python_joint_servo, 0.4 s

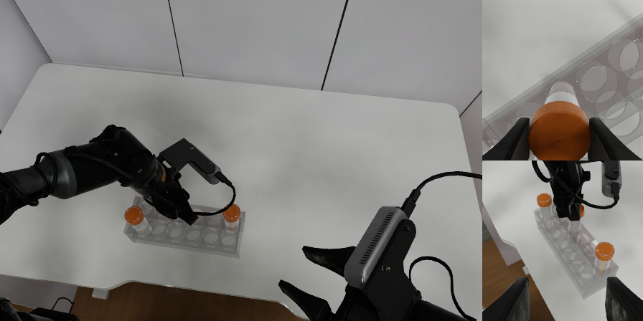R joints 59 35 -40 -2 40 2, 118 -109 319, 41 75 -52, 86 -50 -4, 46. L joints -34 94 -58 2 48 0, 265 114 128, 14 -10 -98, -60 -80 0, 33. Camera 19 -49 749, 49 6 -87, 13 -99 0
right.servo_j([1.029, 0.611, -0.699, -0.028, 0.705, 0.040])
right.gripper.move(0.046)
left.servo_j([-0.592, 1.644, -1.013, 0.034, 0.843, -0.005])
left.gripper.move(0.033)

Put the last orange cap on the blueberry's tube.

left.servo_j([-0.594, 1.695, -1.070, 0.024, 0.917, 0.006])
left.gripper.move(0.028)
